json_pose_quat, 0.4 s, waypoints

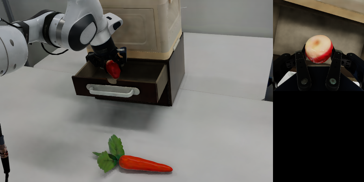R 822 34 205, 36 8 -93, 43 -90 9, 54. Camera 59 -615 751, 67 50 -55, 52 -84 -12
{"arm": {"position": [0.822, 0.034, 0.205], "rotation": [0.003, 0.957, 0.223, 0.185], "gripper": 0.054}}

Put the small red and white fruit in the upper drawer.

{"arm": {"position": [0.838, 0.028, 0.171], "rotation": [0.017, 0.958, 0.212, 0.192], "gripper": 0.014}}
